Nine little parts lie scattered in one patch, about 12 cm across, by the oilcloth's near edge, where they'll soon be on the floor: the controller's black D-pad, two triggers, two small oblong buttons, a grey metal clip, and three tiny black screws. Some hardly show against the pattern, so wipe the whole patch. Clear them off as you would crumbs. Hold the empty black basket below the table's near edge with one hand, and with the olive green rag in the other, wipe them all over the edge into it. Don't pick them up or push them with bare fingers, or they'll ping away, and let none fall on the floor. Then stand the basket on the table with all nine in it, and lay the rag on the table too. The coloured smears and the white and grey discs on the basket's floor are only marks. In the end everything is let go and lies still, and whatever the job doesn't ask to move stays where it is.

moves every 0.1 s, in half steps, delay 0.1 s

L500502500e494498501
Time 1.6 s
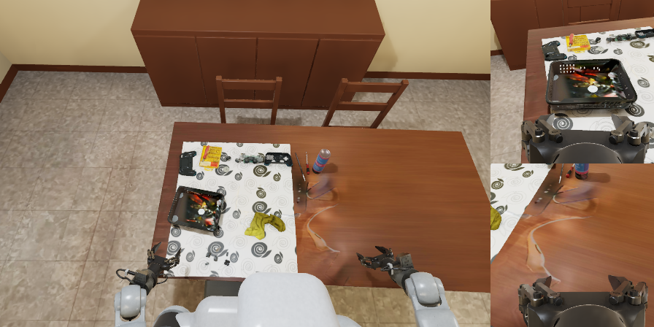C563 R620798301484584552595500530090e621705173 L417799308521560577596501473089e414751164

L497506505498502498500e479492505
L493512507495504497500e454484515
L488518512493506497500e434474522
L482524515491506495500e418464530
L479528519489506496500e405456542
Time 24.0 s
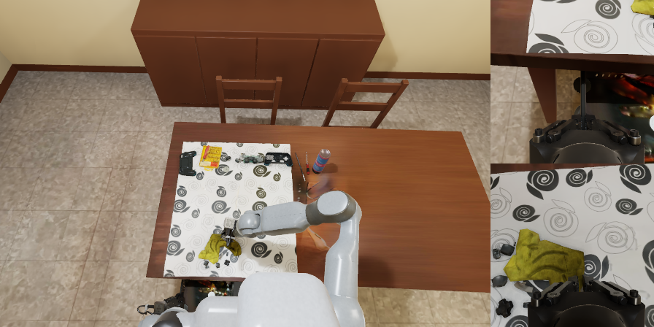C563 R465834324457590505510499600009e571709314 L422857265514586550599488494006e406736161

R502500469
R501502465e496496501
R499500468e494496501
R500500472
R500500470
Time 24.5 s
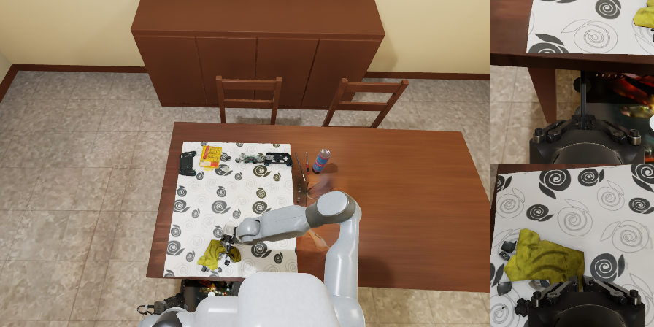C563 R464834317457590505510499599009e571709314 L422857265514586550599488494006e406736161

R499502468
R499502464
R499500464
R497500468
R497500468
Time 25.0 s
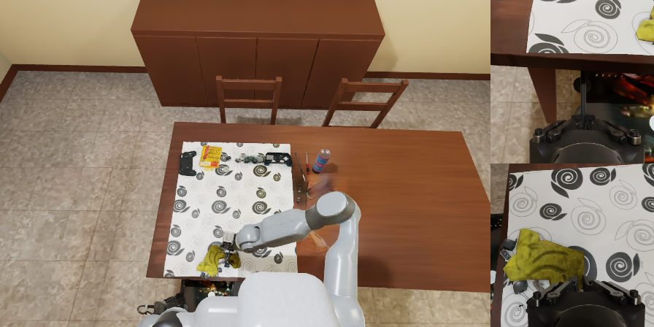C563 R464834310457590505510499599009e570710314 L422857265514586550599488494006e406736161

R499500468
R499500464
R497500464
R497500468
R497500468
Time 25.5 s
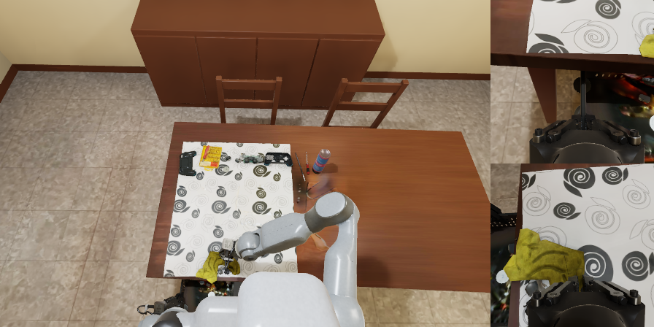C563 R464834303457590505510499599009e570712314 L422857265514586550599488494006e406736161

R497500466
R497500464
R498500472
R498500472
R498500470
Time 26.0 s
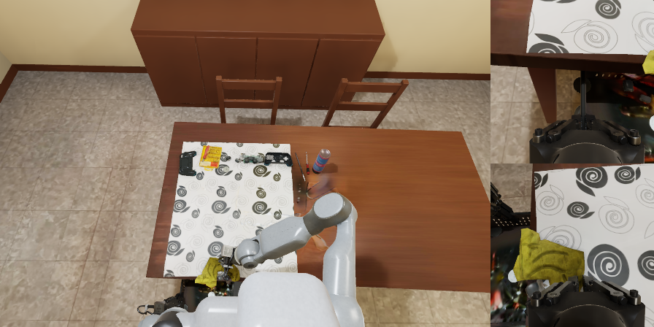C563 R463834297457590505510499600009e569714314 L422857265514586550599488494006e406736161

R496500462
R498500472
R498500472
R498500472
R497500466
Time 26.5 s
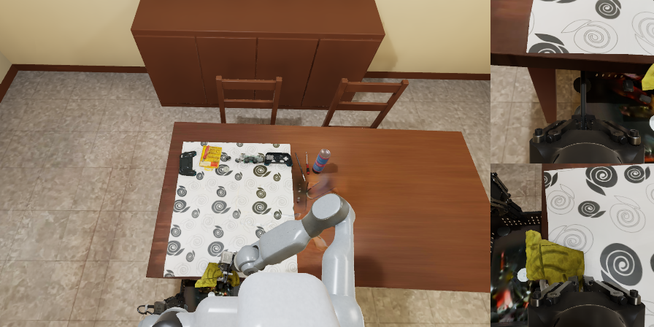C563 R463834291457590505510499599009e568716314 L422857265513586550599488494006e406736161

R496498470
R496498474
R497500476
R499500476
R499500478
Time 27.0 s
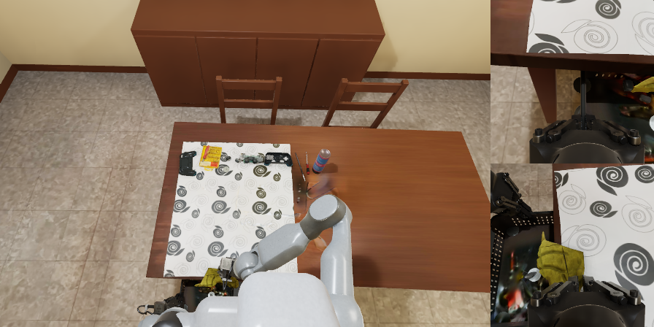C563 R462834285457590505510499600009e566718314 L422857265513586550599488494006e406736161

R499500480
R499500482
R500500486
R500500488e504514497
R500500488e504516497
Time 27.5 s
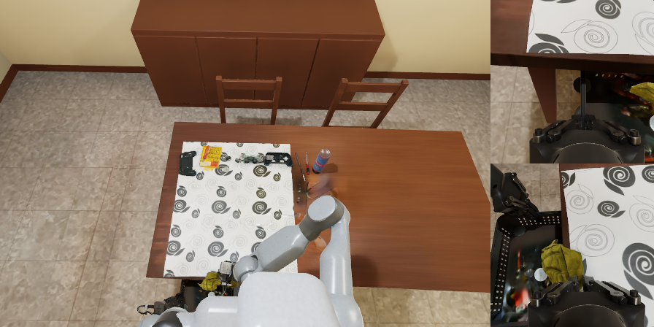C563 R462834282457590505510499600009e565720314 L422857265513586550599488494006e406736161

R498500488
R499500490
R501500492
R500500488
R500500488
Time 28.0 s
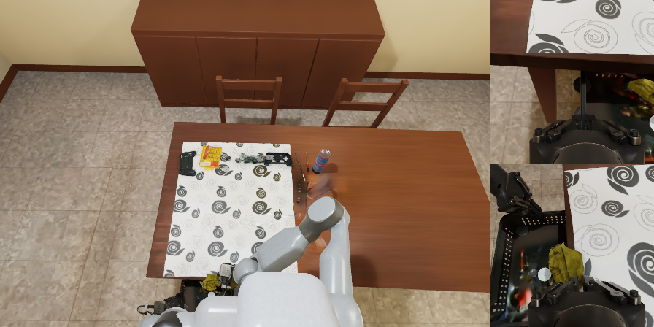C563 R462834280457590505510499600009e566722314 L422857265513586550599488494006e406736161

R500500488
R500500488
R498500488
R500500488
R500500488
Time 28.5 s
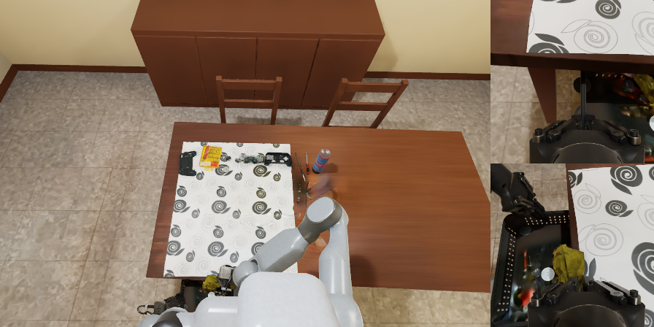C563 R462834278457590505510499600009e565723314 L422857265513586550599488494006e406736161

R501500492
R499500494
hold
Re506508497
Re506508497
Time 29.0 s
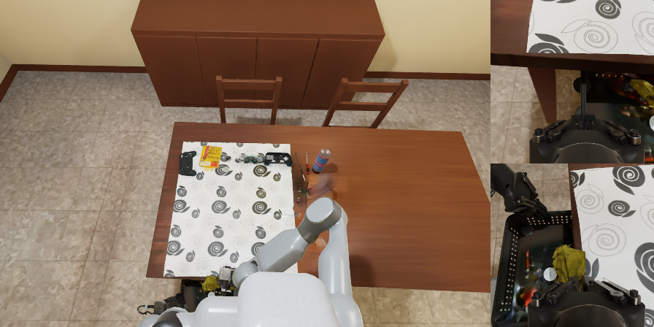C563 R462834277457590505509499600009e565723314 L422857265513586550599488494006e406736161

hold
hold
hold
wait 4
R501496510
R503492522
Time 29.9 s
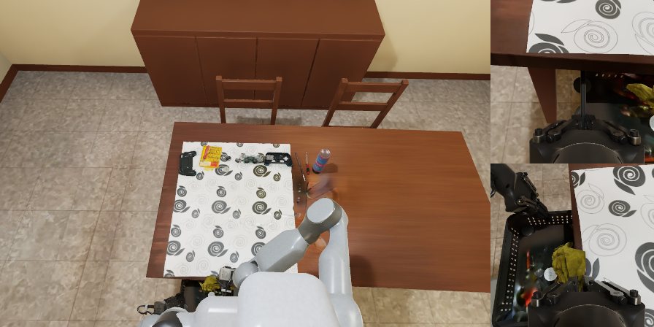C563 R462834276457590505509499600009e565724313 L422857265513586550599488494006e406736161

R505488532
R505488536
R505490536
R503490536
R503490534e503468504
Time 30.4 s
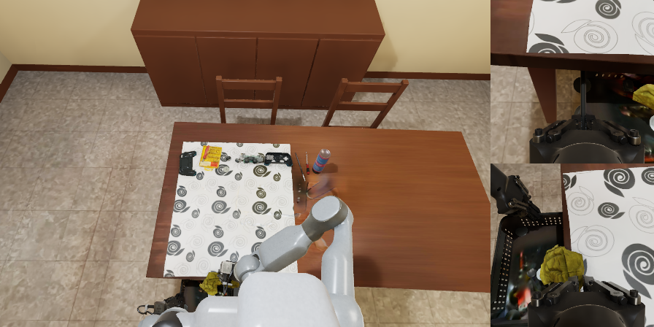C563 R463832282457590504509500600009e569719314 L422857265513586550599488494006e406736161

R507492533498500500492e507464503
R513498532494500499492
R515500536494500499492
R516500538496500501492
R515498536494500501492
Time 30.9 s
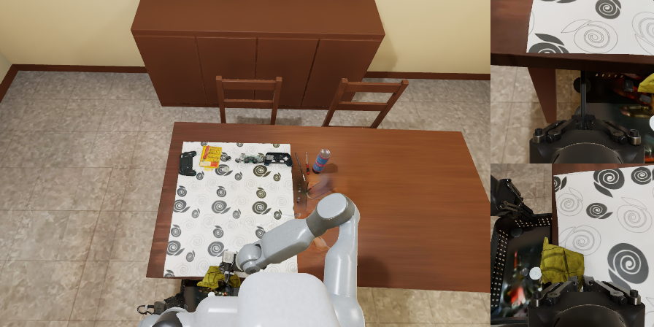C563 R464831289456590500508504600009e571713314 L422857265513586550599488494006e406736161

R515498536494500501492e510466499
R515498536496500501492e504466499
R517500534496500499492
R515502532494500499492
R515502536494500501492
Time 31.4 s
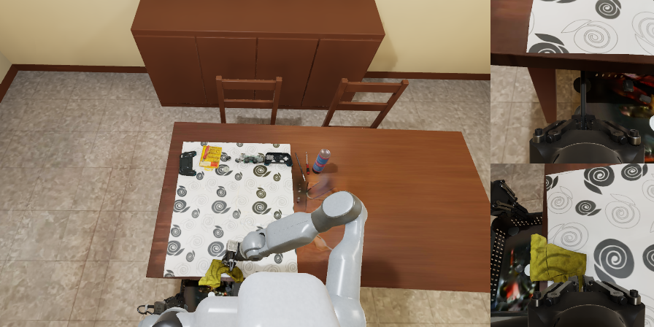C563 R467830295456589493507511599009e575707313 L422857265513586550599488494006e406736161

R517502536494500501492
R517502536494500501492
R517500534494500501492e502480498
R515500532494500499492e500480500
R517502532496500499492
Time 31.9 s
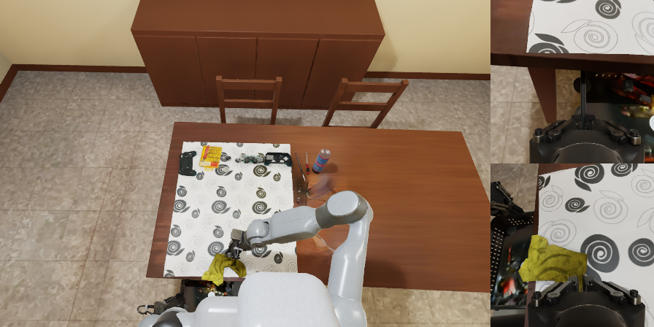C563 R471830301455588487506517598009e577704312 L422857265513586550599488494006e406736161

R515504530496500501492
R517504532
R517504536498502500492
R515502532496500501492
R517504532
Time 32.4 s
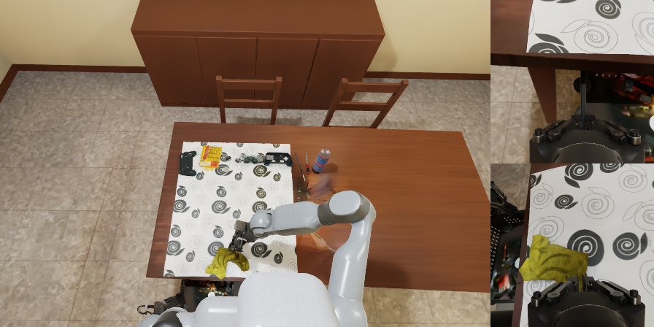C563 R474831308455587483505521598009e579703312 L422857265513586550599488494006e406736161

R515502532498500500492
R514504528
R515504532
R517506530
R517506532
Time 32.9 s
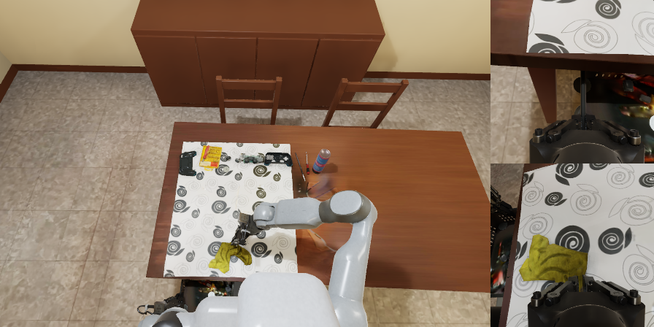C563 R477832314454587482504523597009e579702312 L422857265513586550599488494006e406736161

R517506530
R516504528
R514504526
R511504519
R509504517
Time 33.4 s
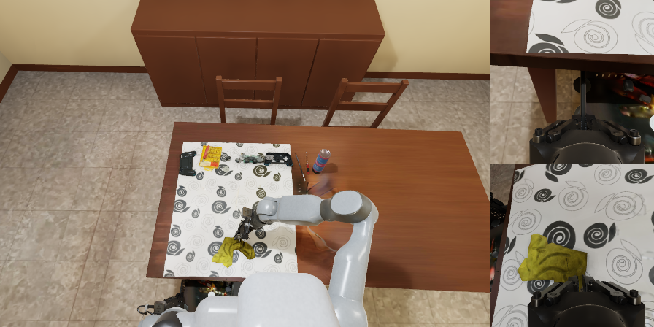C563 R481833320454587482505523597009e580702311 L422857265513586550599488494006e406736161

R510504515
R511504519
R511504517
R508504515
R508504513
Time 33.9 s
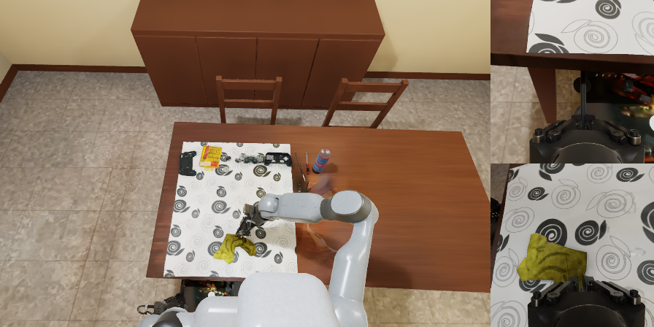C563 R483833324454587482505523597009e580702311 L422857265513586550599488494006e406736161

R508504511
R507504509
R507502507
R505502507
R505502509
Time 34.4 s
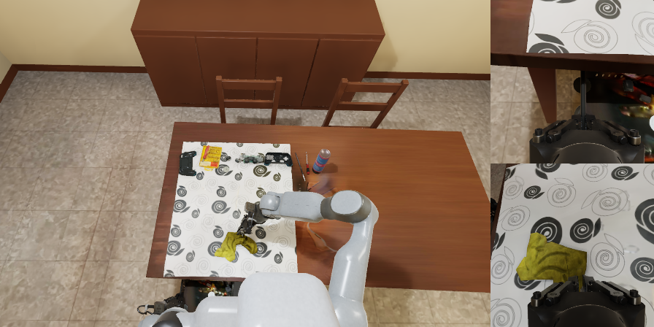C563 R484834326454587482505523597009e580703311 L422857265513586550599488494006e406736161

R505504509e508510499
R505504507e508510499
R503502508
R505500507
R505500509
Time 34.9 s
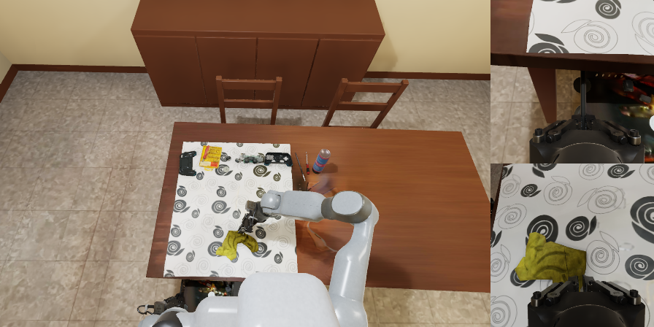C563 R485834328454587482505523597009e581704311 L422857265513586550599488494006e406736161

R503502510
R503502510
R505502505
R503502504
hold
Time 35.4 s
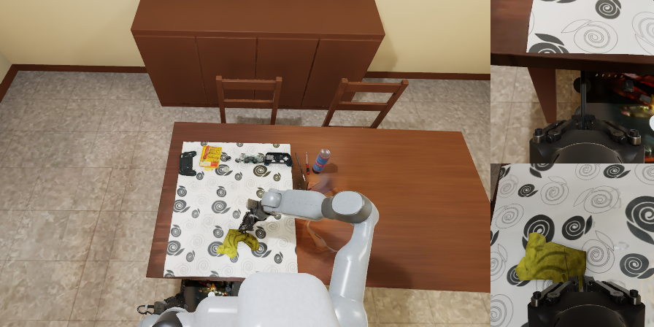C563 R486834330454587482505523597009e581704311 L422857265513586550599488494006e406736161

hold
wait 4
R491500491504500499492
R482500485508500499492
R474498477508498499492
R472496478508498499492
